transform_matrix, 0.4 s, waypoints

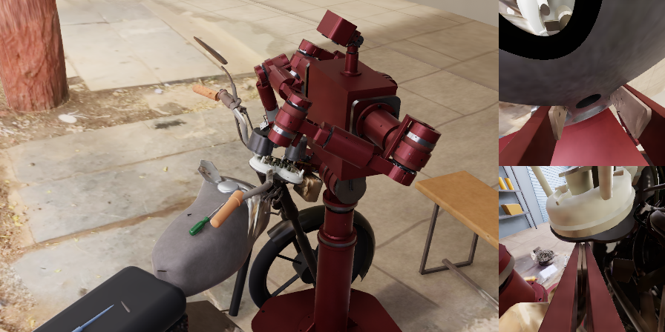R 114 -122 904, 72 66 -24, 68 -74 0, 0. L 195 -91 1093, -35 -26 -90, -15 -93 33, 41. Camera 876 1676 1980, -27 -84 -47, -95 31 0
right matrix: 0.174 0.676 0.716 0.114 0.164 -0.737 0.656 -0.122 0.971 0.003 -0.238 0.904; gripper: 0.000
left matrix: 0.924 -0.149 -0.351 0.195 -0.249 -0.933 -0.259 -0.091 -0.289 0.327 -0.900 1.093; gripper: 0.041

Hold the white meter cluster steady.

right matrix: 0.169 0.679 0.715 0.118 0.162 -0.735 0.659 -0.119 0.972 0.005 -0.234 0.904
left matrix: 0.928 -0.142 -0.344 0.192 -0.242 -0.932 -0.269 -0.091 -0.282 0.333 -0.900 1.091; gripper: 0.000
